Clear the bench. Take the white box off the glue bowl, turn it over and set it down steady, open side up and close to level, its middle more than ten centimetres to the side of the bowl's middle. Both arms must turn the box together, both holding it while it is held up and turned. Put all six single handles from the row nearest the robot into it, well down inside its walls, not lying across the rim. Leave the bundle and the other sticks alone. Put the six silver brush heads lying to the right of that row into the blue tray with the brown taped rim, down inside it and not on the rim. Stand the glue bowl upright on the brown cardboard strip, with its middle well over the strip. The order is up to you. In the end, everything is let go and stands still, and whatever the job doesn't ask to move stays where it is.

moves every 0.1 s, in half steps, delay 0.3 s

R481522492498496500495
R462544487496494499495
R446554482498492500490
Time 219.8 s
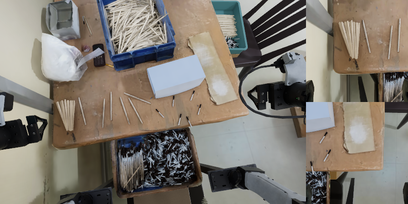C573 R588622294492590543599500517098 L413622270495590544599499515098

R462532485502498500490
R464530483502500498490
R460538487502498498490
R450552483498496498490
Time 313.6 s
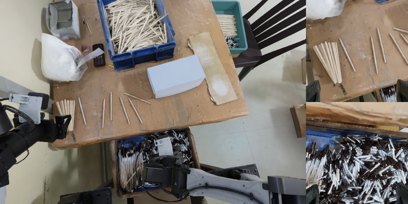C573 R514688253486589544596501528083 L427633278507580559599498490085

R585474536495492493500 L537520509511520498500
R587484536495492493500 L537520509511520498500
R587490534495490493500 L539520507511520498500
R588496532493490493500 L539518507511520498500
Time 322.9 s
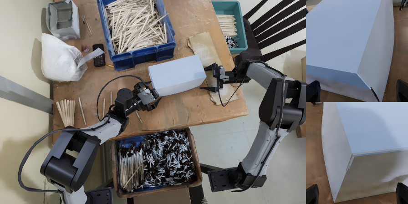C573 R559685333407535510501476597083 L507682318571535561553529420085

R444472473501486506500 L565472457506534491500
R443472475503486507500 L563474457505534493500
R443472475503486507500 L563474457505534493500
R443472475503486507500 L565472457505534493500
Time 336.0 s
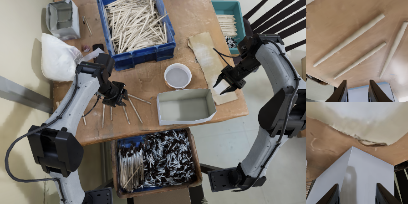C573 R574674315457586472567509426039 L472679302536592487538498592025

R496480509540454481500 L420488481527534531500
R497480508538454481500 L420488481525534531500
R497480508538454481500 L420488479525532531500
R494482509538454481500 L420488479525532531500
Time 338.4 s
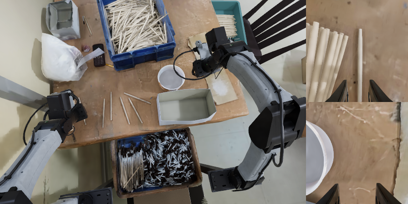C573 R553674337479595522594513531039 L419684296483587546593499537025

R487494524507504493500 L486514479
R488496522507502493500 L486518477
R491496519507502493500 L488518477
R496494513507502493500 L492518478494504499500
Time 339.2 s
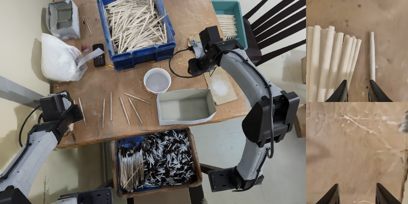C573 R549677340480596521594513530039 L415685296483586547594499535025

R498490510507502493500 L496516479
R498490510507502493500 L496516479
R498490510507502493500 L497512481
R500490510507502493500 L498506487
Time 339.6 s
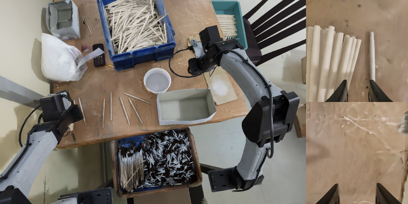C573 R549677341480595522594513530039 L415685296484587547594499535025

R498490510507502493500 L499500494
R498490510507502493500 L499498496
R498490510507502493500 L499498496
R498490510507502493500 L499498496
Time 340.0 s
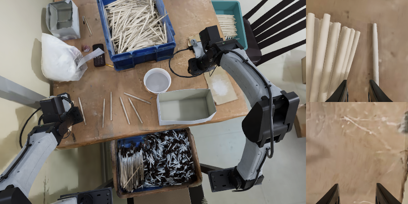C573 R549677341480595522594513530039 L415687294485588546594499534025

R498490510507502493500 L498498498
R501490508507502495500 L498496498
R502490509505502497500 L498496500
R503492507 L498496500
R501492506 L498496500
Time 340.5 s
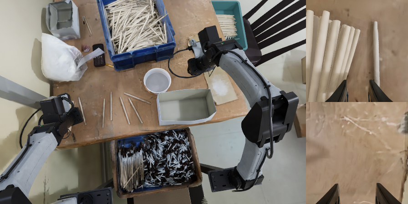C573 R549677341481596522595511530039 L415687293485588545594499534025

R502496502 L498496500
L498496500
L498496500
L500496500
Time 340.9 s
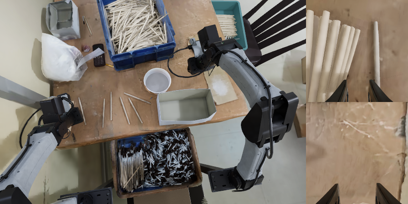C573 R549676342482595524595510530039 L414687293485588545594499534025

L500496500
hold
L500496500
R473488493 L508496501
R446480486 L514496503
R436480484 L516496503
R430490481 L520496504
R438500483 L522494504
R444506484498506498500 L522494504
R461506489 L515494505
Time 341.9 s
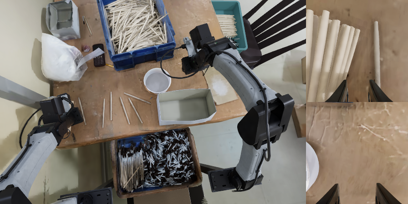C573 R540672340482595525594510532039 L415687293485588545594499534025

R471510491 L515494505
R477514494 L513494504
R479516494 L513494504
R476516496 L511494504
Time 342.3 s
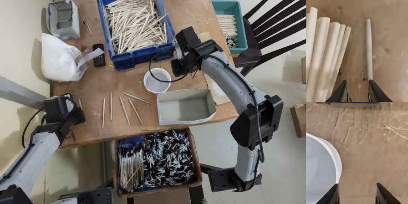C573 R530672338482595525594510531039 L417687293485588545594499534025

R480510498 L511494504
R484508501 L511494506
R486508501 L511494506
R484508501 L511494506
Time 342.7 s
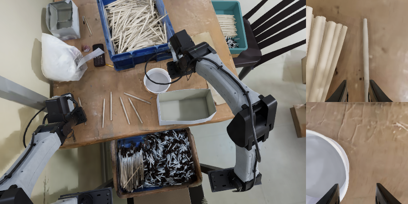C573 R527674336483596524595509530039 L418687294485588545594499534025

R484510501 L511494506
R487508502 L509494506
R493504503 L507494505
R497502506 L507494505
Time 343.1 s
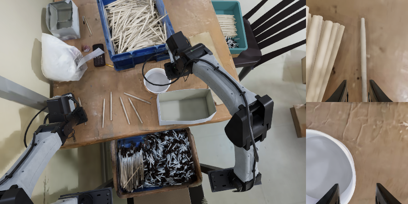C573 R524675335484596524595509530039 L419687294485588545594499534025

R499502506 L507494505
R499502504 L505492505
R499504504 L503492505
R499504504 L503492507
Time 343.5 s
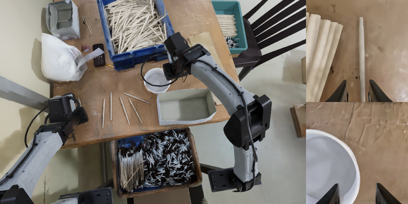C573 R523675335484596524595509529039 L420687294485588545594499534025

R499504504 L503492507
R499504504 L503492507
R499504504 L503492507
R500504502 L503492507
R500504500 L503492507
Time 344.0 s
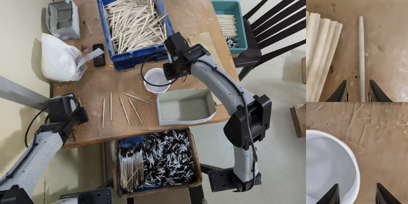C573 R523675335483595525595509529039 L420688293485588544594499534025

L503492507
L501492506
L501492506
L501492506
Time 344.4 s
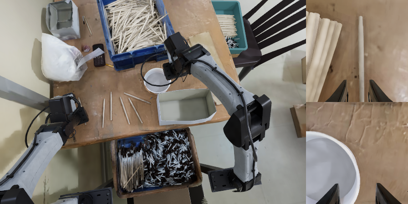C573 R523675336483595525595509529039 L420688293484588544594499535025

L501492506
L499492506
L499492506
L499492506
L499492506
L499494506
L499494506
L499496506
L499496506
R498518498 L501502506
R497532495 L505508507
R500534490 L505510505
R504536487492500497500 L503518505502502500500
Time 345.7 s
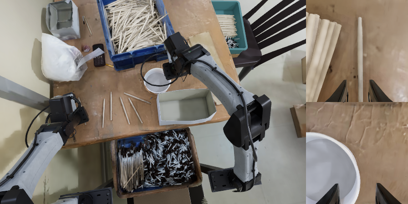C573 R523675336483595526595509529039 L420687294484588545594499535025

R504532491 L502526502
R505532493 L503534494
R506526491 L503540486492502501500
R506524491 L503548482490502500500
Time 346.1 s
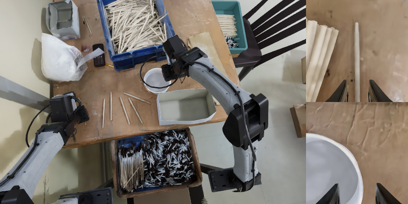C573 R522679336483595526595509530039 L421686296484586548594498535025

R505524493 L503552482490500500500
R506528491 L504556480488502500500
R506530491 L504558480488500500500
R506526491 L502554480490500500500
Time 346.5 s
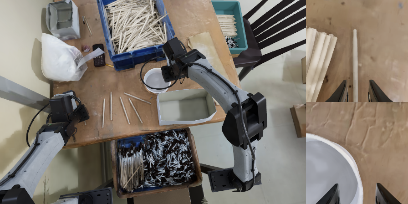C573 R522682336483595526595509529039 L421686297484585550594498534025

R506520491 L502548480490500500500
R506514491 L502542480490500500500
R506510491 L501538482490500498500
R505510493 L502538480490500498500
